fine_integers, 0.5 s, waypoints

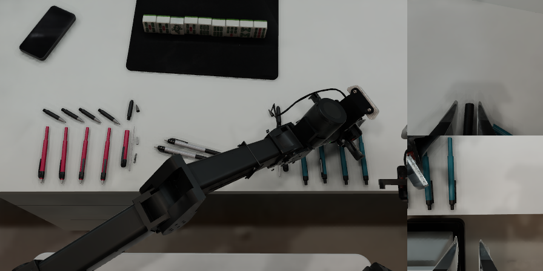R 204 -389 105, 26 0 -97, 0 -100 0, 23. L 377 -342 20, 44 -79 -43, -87 -49 1, 20. Camera 0 1 850, 37 0 -93, 0 -100 0
20411,-38869,10454,31112,-43,4088,2268,37689,-34184,2035,19674,-11517,12326,2026

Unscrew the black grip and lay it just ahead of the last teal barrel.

20407,-38869,10453,31110,-24,4057,2348,38242,-34031,2190,19802,-11228,12577,2152
